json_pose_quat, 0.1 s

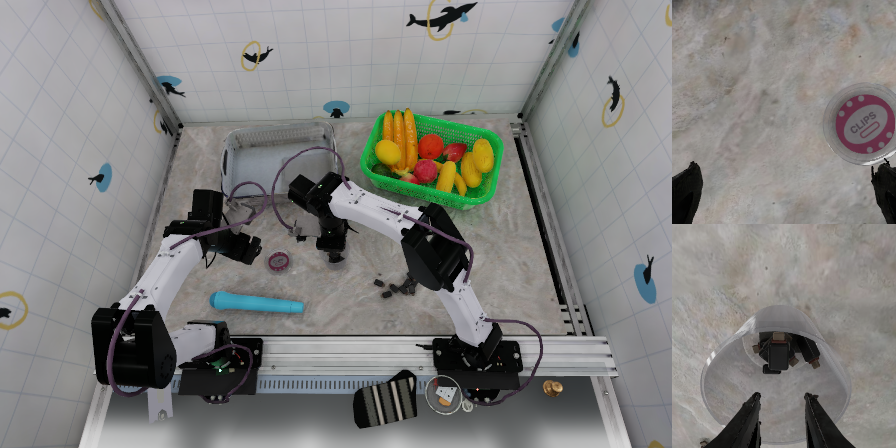R 256 29 83, 0 0 -100, 99 -11 0, 23. L 255 264 98, 37 -17 -91, -41 -91 0, 92. Camera -176 -29 971, 48 5 -87, 2 -100 -5
{"right": {"position": [0.256, 0.029, 0.083], "rotation": [0.002, 0.746, 0.666, 0.000], "gripper": 0.023}, "left": {"position": [0.255, 0.264, 0.098], "rotation": [0.044, 0.957, -0.203, 0.201], "gripper": 0.092}}

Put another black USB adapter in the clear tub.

{"right": {"position": [0.241, -0.056, 0.111], "rotation": [0.003, 0.656, 0.755, -0.006]}, "left": {"position": [0.256, 0.264, 0.099]}}
